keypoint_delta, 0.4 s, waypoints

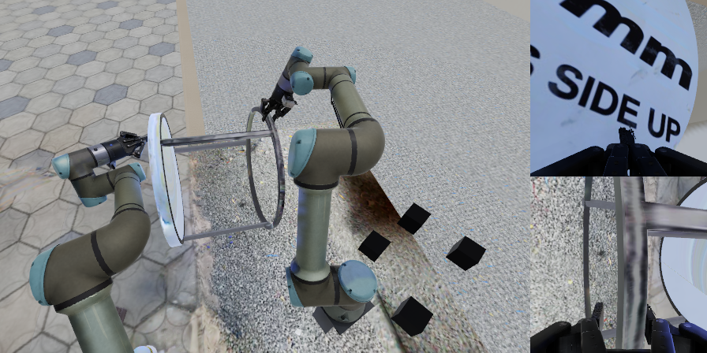R 14 747 936, -41 91 -4, -88 -40 -24, 42. L -477 736 801, 61 26 75, -66 -36 66, 1. Camera 1321, 0 77 63, 100 0 0

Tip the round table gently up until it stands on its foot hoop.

R504500490496497503504502504 L502500493504501496498498502
